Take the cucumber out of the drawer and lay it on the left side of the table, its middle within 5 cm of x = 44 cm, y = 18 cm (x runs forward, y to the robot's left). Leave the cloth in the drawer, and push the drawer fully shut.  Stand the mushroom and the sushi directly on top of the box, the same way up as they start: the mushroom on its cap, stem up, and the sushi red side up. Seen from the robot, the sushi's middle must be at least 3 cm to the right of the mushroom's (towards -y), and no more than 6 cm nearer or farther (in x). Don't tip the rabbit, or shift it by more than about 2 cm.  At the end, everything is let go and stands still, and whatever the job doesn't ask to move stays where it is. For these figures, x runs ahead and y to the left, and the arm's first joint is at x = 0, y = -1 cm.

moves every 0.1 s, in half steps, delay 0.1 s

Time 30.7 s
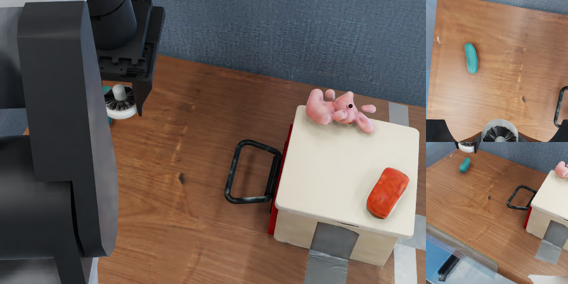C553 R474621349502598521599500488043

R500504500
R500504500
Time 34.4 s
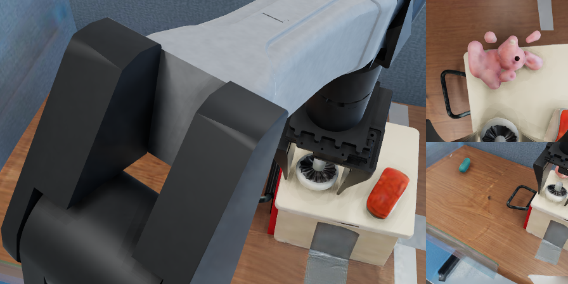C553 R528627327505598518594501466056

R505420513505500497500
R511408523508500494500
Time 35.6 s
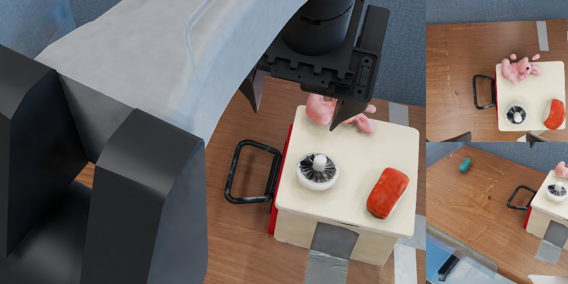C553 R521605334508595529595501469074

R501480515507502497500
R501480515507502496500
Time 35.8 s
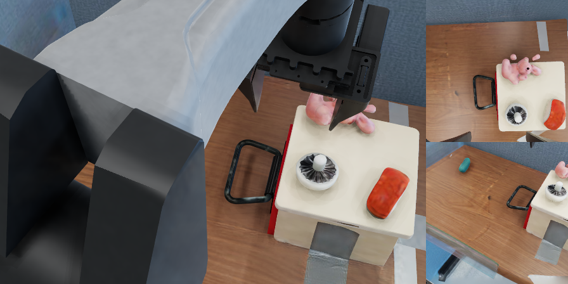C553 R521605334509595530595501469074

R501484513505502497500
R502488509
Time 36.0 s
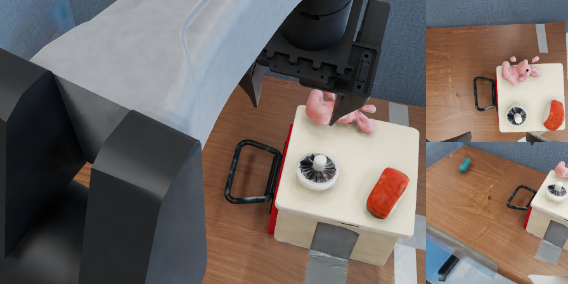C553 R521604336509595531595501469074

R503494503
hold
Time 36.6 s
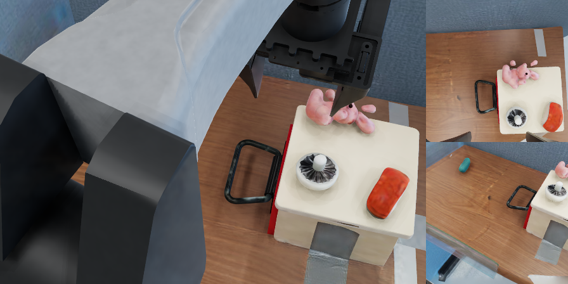C553 R521602336510594533595501468074

R500504498
R500504500
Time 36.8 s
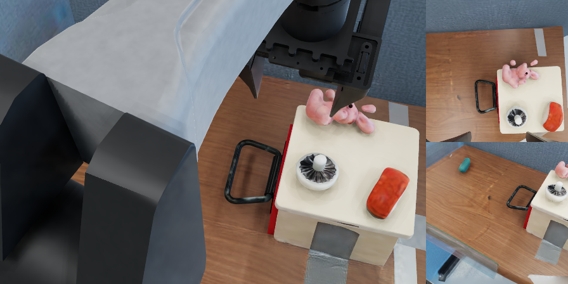C553 R521602336510594533595501468074

R500504500
hold
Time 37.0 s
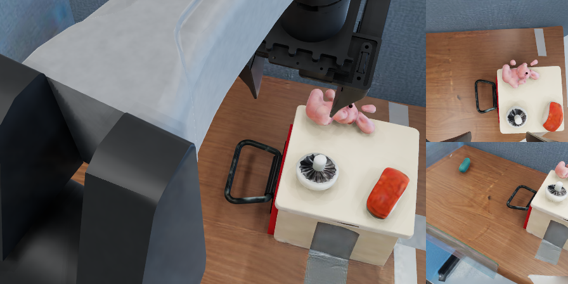C553 R521603336510594533595501468074

hold
hold
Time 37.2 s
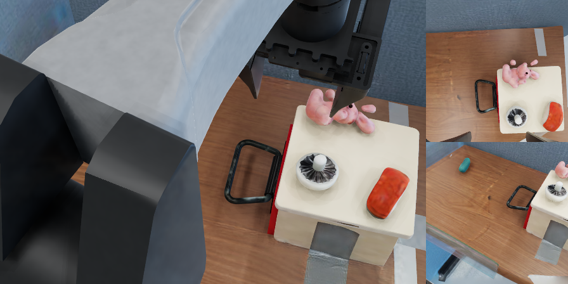C553 R521602336510594533595501468074

hold
hold
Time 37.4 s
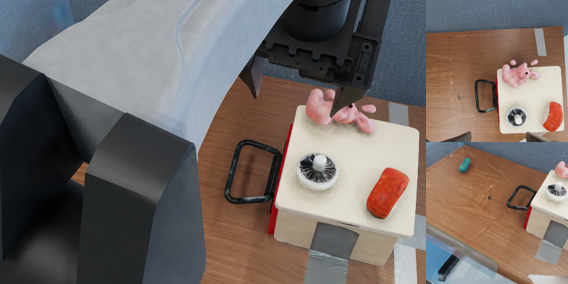C553 R521602336510594533595501468074

done
